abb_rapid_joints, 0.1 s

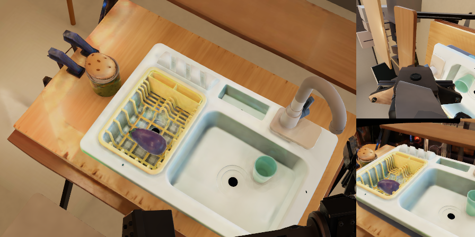R joints -52 24 -27 53 74 22, 375 -282 189, 77 25 -59, -61 -2 -79, 5. Camera 52 -165 790, 36 20 -91, 48 -87 0
MoveAbsJ [-52.2,24.1,-26.6,52.7,74.0,21.8], vmax, fine, tool0;
g_MoveTo 4.8;

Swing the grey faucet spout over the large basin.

MoveAbsJ [-48.4,26.4,-30.7,51.4,72.2,24.6], vmax, fine, tool0;
g_MoveTo 5.0;
